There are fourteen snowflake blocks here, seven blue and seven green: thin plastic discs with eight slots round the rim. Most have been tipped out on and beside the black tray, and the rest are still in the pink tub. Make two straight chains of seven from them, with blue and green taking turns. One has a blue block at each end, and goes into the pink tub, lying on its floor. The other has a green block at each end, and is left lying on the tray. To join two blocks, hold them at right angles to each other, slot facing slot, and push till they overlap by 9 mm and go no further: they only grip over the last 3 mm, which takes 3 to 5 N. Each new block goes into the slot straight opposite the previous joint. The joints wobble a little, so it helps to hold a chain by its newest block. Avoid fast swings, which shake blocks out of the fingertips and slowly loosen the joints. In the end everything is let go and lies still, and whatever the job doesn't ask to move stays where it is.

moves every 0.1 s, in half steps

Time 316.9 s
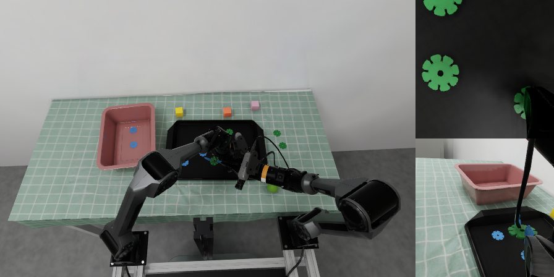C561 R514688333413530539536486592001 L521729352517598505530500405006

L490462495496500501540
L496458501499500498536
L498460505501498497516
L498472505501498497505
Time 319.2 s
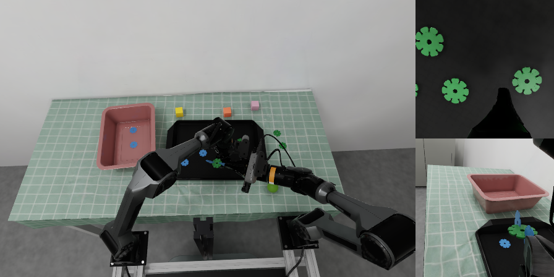C561 R516679327410529533530485594001 L520721352511599504476507403048

L498518494507554512500
L500516494506540509500
L500514494503524507500
L500514494500514506500
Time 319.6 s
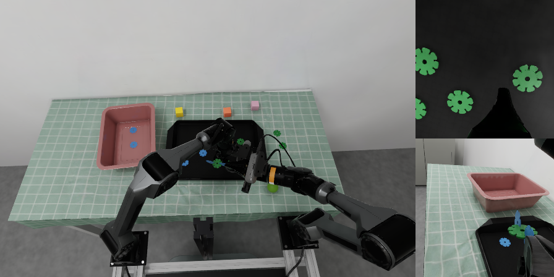C561 R516679327410530533530485594001 L519721352509599505459508409048

L500514494500510504500
L502514493500508504500
L502512495500508504500
L502512495500506504500
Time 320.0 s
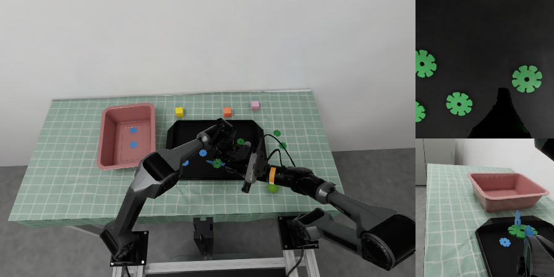C561 R516679327410530533530485594001 L519722352508600505457508410048

L500510496
L501506497
hold
hold
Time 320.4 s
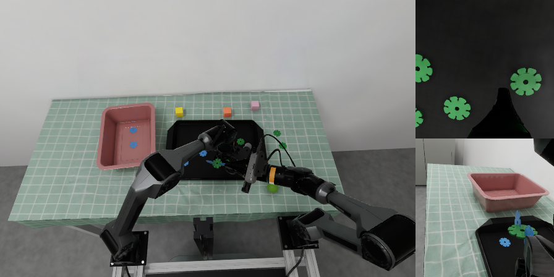C561 R516679327410530533530485594001 L519723351507600504455507411048

hold
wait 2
L499508498499500503500
L499516498495500504500
L499526498490502508500
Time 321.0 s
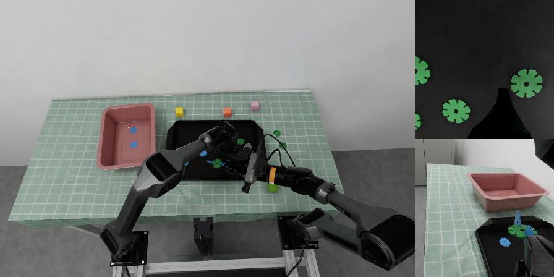C561 R516679327410530533530485594001 L520725351505600503455505411048

L499532496489502511500
L497538497492500507500
L497540497495500504500
L499532498
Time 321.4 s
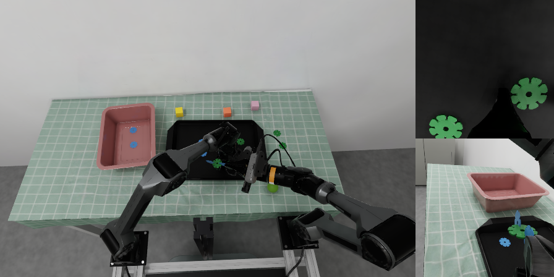C561 R516679327410530533530485594001 L519730351501600499454499411048

L501526502
L501524502
L500526500
L500526500
L500526500
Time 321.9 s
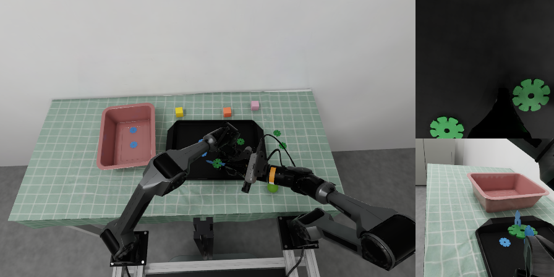C561 R516679327410530533530485594001 L519730351501600499454500411048

L497524499500500500477
L497524499498500501477
L496524495496498501489
L497524497498498501494
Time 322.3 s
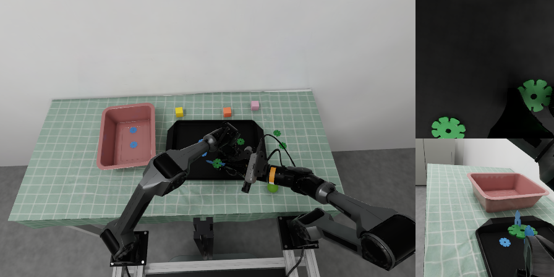C561 R516679327410530533530485594001 L520730351502600500454500411032

L497524497498498501494
L497524497498498501494
L497524497498498501504
L497524497
L495524498
L495524498
L497524497
L497524497
L495524498
L495524498
L497504497
L497482497
L487472510501498497500
L476460522505496491500
L455448544511494483500
L438444561514492475500
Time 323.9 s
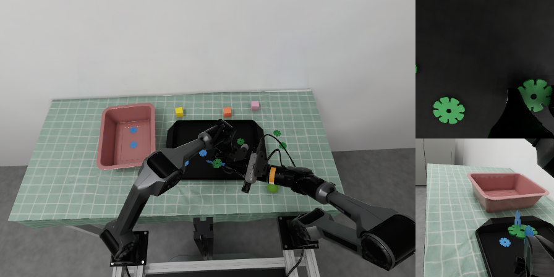C561 R516679327410530533530485594001 L515726354505600502454504411032

L418444564517490472500
L404444557516488470500
L388440527514488471500
L379436502512488471500
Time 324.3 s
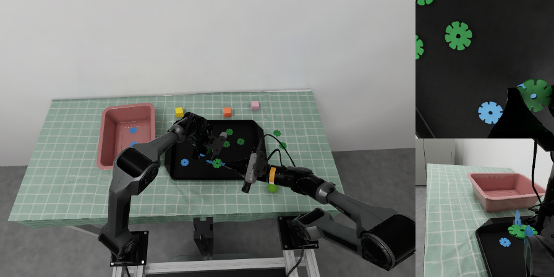C561 R516679327410530533530485594001 L497718360518598509460516410032

L394432454509486473500
L416432417507486474500
R498520507 L469442411502488478500
R495538515500504500500 L512452420500490483500
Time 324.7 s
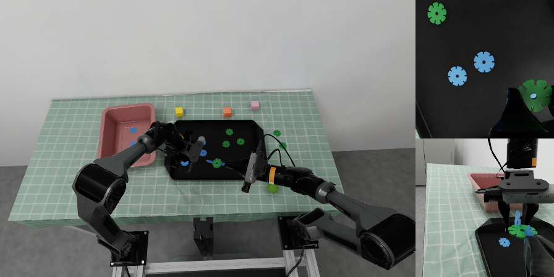C561 R516680327411529534530484594001 L485709348528595512466522408032

R492564523500506500500 L530466452496492491500
R490582530498510501500 L534476472492494497500
R492576529501510502500 L520484486492494497500
R493564526501510504500 L509486494495496498500
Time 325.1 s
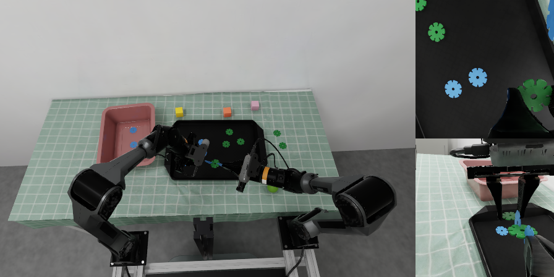C561 R514692332412531537534485593001 L489706344530595511469521407032

R497536514501506504500 L503492497
R500516504 L502492499
R501506497 L502492499
R502506495 L502494499
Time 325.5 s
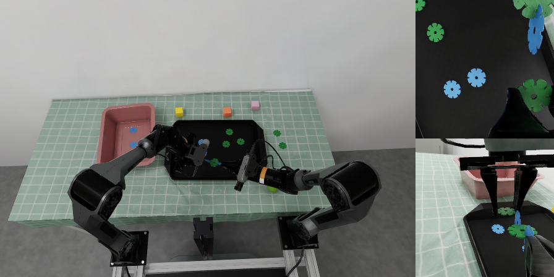C561 R514695334413530539536485592001 L489706344530595510469520407032

R502506495 L502494499
R502506495 L503494501
R501504497 L503496501
hold
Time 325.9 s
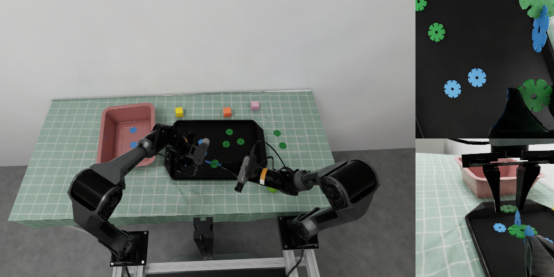C561 R514696333413530539536485592001 L489705344531595510470520407032

hold
hold
L506498498499500496500
L510498498498502494500
L514498499499502492500
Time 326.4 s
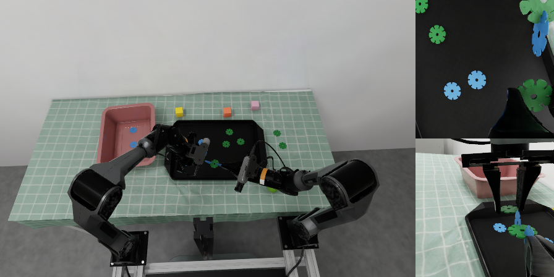C561 R514696333413530539536486592001 L490705343532594510471520406032

L514498499500504494500
L514498499499504496500
L512498497
L512500497498504501500
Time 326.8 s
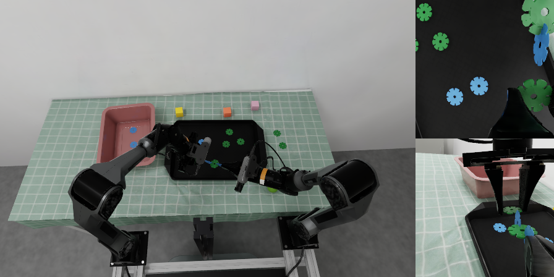C561 R514696333413530539536486592001 L492704343535593509470520407032

L511500496496504501500
L510502494494504502500
L509502494
L505504496
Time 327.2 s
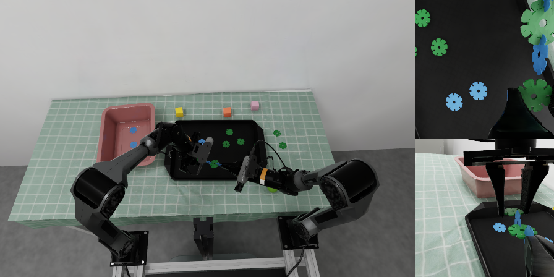C561 R514696333413530539536486592001 L494703343535594507469518407032

L501504497
L499504498
L501504497
L501504497
hold
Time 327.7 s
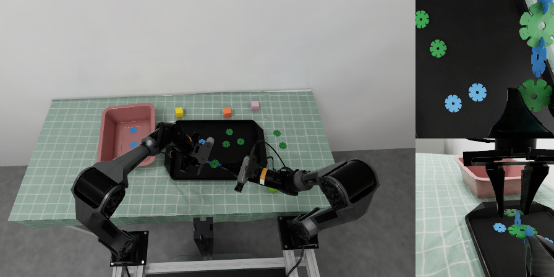C561 R514696333413530539536486592001 L494704342534594506469518407032

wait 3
L500500500
L502500499
L504500499
L506498498498500501500
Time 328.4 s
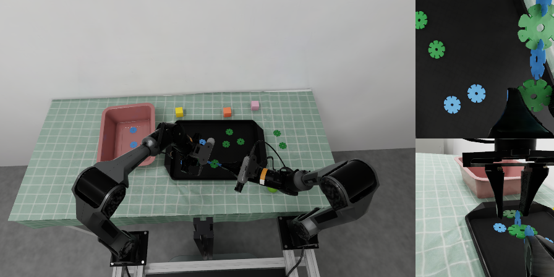C561 R514696333413530539536486592001 L495704342534594506468517407032

L506498498
L504498499
L504498499
L504498499
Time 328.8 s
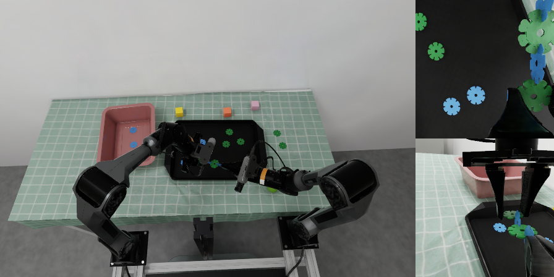C561 R514696333413530539536486592001 L495704342534594505468516407032

hold
hold
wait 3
L501500502
L503500501
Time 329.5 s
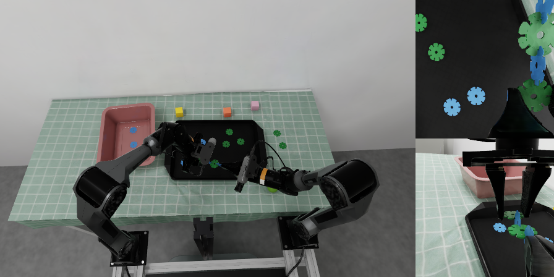C561 R514696333413530539536486592001 L496704342534594505468516407032

L502500499
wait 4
L504498499
L507496497
L511496496
L513496495
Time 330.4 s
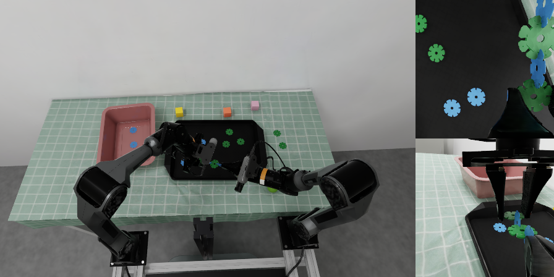C561 R514696333413530539536486592001 L496703341533594505468516407032

L515494494
L515494494
L511494496
L511494496
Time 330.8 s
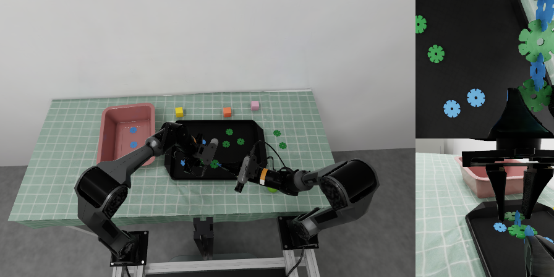C561 R514696333413530539536486592001 L497703341532594505468516407032

L511494496
L511494496
L511494496
L511494496
L509496496
L509496496
L506496498
L502498499
L503498501499500498517
L503498501499502498517
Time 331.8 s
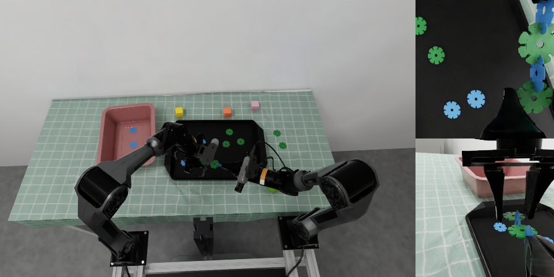C561 R514696333413530539536486592001 L498703341533594505468516407042

L500498500499500498510
L489504504
L485506506
L485506506
L460500513
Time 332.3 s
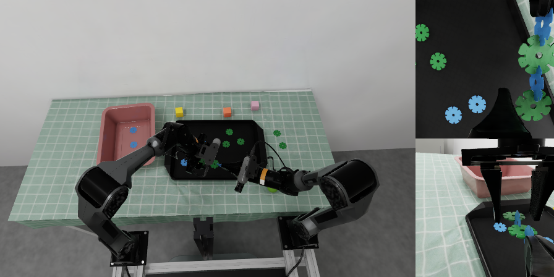C561 R514696333413530539536486592001 L499702340534594505468516407047

L435492521
R500498500518494491500 L420490525497492503500
R502498499537488484500 L420490525495484504500
R504500499562480471500 L397490534490458508500
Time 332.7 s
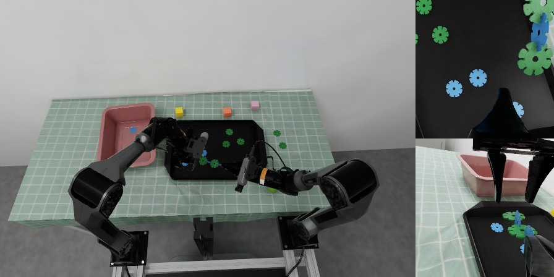C561 R514696333413529539532473591001 L487700345533594505473515405047

R505500496580474462500 L374488545485434510500
R505500496591470458500 L352490556482418514500
R507500495593470457500 L345494561482414515500
R509500494595470456500 L345502561483414517500
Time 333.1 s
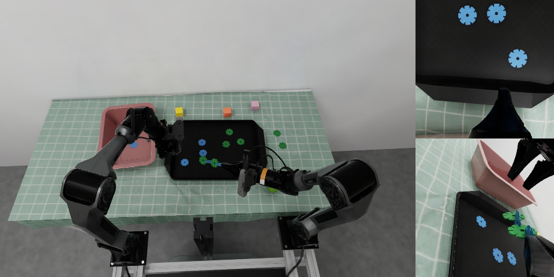C561 R514695333412529539507428569001 L465699355524597509516505401047

R509502494593470457500 L347514560482412515500
R510502494592470455500 L348530557481412516500
R510502492592470455500 L350538557481412516500
R510504492579474460500 L354554555481412516500
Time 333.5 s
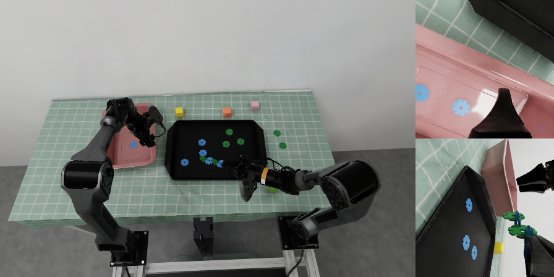C561 R515695333412528538479405522001 L442703365512599507561498420047

R510506492569478467500 L359568551481412516500
R510506492541488478500 L381580542484426515500
R508506493519494488500 L402586534486440514500
R508506493504498494500 L434574524493464509500
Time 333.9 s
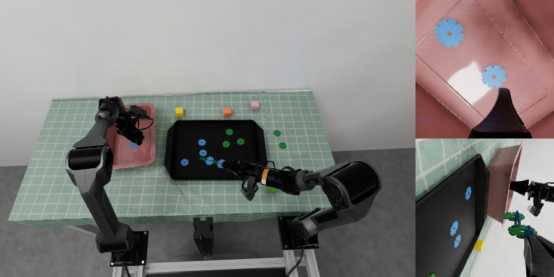C561 R515695333412528538468405497001 L424717371504600498587496450047

R506506493 L458558519500482506500
R506506493 L475532512504492505500
R506506493 L482516509504498505500
R506506493 L486508501
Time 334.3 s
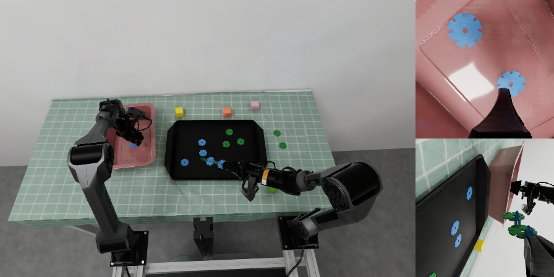C561 R515696333412529538467406497001 L422722373503600499589497454047

R505504496 L487508499
L487508499
L487506499
L489506498
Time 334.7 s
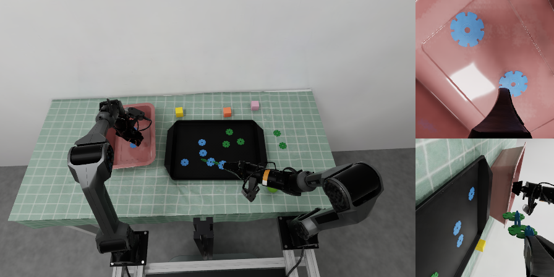C561 R516696332412530538467406497001 L421722373502600500589498454047

L491504499
L496502500
hold
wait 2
L496508500
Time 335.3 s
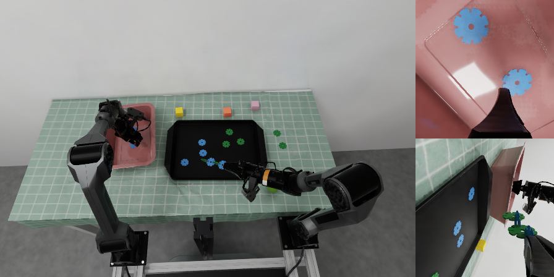C561 R516696332412530538467406497001 L420722373502600499589498455047

L494516500
L492528501500498500500
L492534501
L494526500
